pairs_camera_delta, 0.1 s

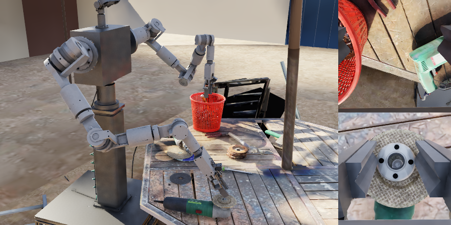R 232 326 1490, 56 80 23, -14 36 -92, 35. L 242 -105 2218, -2 95 32, -36 29 -89, 74. Camera 948, 0 -94 -34

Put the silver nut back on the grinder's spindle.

R: position x=+2 y=+1 z=-7 rotation rx=+0.3 ry=+0.2 rz=+0.1 grip=-5 | L: position x=+0 y=+0 z=+0 rotation rx=+0.0 ry=+0.0 rz=+0.0
